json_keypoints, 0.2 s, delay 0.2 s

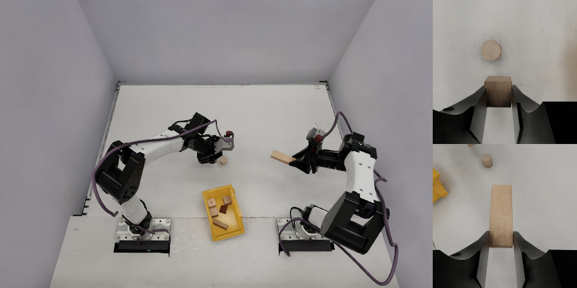R 214 -259 168, 42 81 -41, 87 -49 -8, 30. L 272 44 79, 5 -62 -79, -100 -6 -2, 30. Camera -169 29 963, 50 0 -87, 0 -100 0
{"right": {"points": [164.0, -356.2, 217.7, 192.3, -246.8, 170.3, 235.6, -271.2, 166.1]}, "left": {"points": [265.5, 117.7, 173.7, 247.1, 42.2, 78.9, 296.8, 45.2, 79.9]}}

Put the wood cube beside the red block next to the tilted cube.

{"right": {"points": [164.0, -356.2, 217.7, 205.2, -254.0, 169.2, 222.6, -263.8, 167.5]}, "left": {"points": [285.8, 117.6, 149.0, 275.9, 39.5, 57.9, 295.9, 39.2, 58.1]}}
